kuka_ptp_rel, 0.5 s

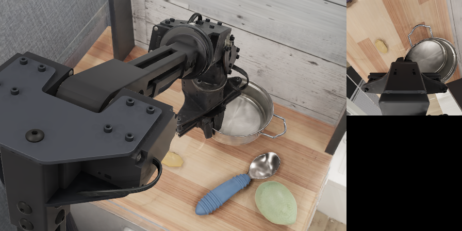R joints 3 16 19 -2 55 -63, 326 7 61, 3 -4 -100, 91 -41 4, 6. Camera -7 -115 606, 50 26 -83, 46 -89 0

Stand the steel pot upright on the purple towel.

PTP_REL {A1 22.13, A2 -3.85, A3 5.52, A4 -2.01, A5 -0.07, A6 34.22}
GRIP(0.0)
